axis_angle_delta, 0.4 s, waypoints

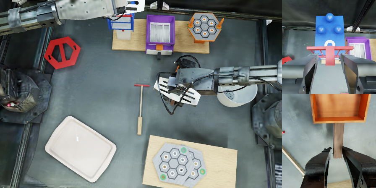R 28 -77 32, 0 -1 -100, -32 -95 1, 15. L 217 128 318, 63 4 -77, 6 -100 -1, 34. Camera -225 24 916, 29 2 -96, 10 -99 1

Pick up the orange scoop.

right position: 0.3 -1.7 0.3; rotation: 0.03 -0.01 1.00 18.9; gripper: 0.0
left position: 0.0 0.0 0.0; rotation: 0.13 -0.74 -0.66 0.3; gripper: 3.5
